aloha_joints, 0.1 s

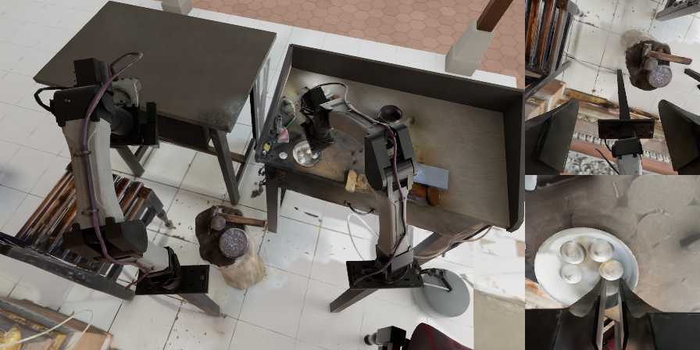R joints 21 123 96 -45 2 5, 420 -147 33, 29 8 -95, 28 -96 0, 13. L joints 10 85 109 -87 6 9, 273 347 302, 48 -2 -88, -1 -100 1, 87. Camera -190 30 929, 50 1 -87, -2 -100 -2
[0.177, 1.477, 1.911, -1.517, 0.102, 0.163, 1.00, 0.374, 2.153, 1.678, -0.790, 0.033, 0.084, 0.15]

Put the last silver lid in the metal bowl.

[0.177, 1.477, 1.911, -1.517, 0.102, 0.163, 1.00, 0.406, 2.142, 1.870, -0.970, 0.024, 0.068, 0.25]
